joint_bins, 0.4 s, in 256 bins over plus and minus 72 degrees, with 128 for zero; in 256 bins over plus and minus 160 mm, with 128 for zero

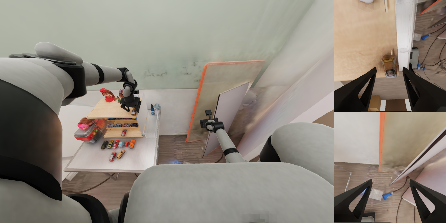R joints 7 15 1 -97 0 41 0, 580 -292 64, 72 -15 -68, 0 -98 22, 89. L joints -79 31 -85 -52 105 67 6, 520 274 270, 1 2 -100, -13 -99 -2, 62. Torso joints 650. Base. Camera 67 61 693, 72 -1 -69, -2 -100 0

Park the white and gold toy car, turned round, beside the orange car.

128 128 128 128 128 128 128 253 128 128 128 129 127 128 127 164 128 128 128 128
